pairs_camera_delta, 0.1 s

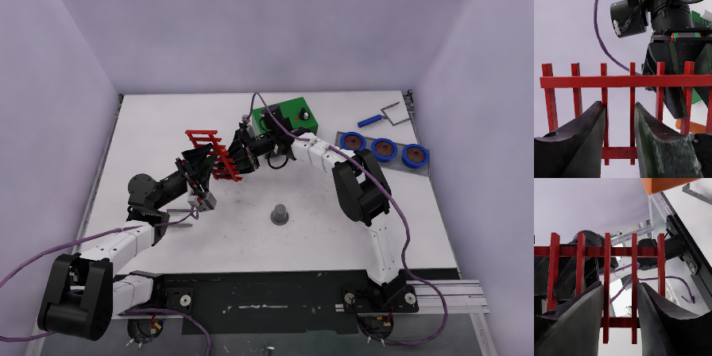R -116 -32 901, -94 35 7, 30 66 69, 29. L -141 -63 835, 84 -53 13, 30 65 70, 29. Camera 941, 0 -51 -86

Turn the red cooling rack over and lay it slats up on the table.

R: position x=-2 y=+1 z=+1 rotation rx=+0.5 ry=+0.2 rz=-0.1 grip=-29 | L: position x=+2 y=+3 z=-1 rotation rx=+0.0 ry=+0.6 rz=+1.0 grip=-29
